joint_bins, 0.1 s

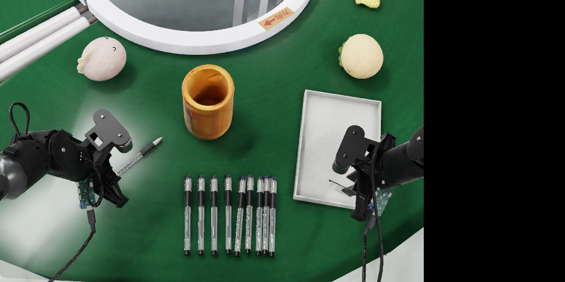R joints -9 103 -57 26 45 -88, 334 -275 40, 14 27 -95, -90 45 -1, 25. L joints -17 105 -58 -20 33 48, 351 163 36, 24 -25 -94, 74 67 1, 20. Camera 7 -9 850, 45 -1 -89, 0 -100 2

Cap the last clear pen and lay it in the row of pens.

128 128 128 128 128 128 79 128 128 128 128 128 128 64
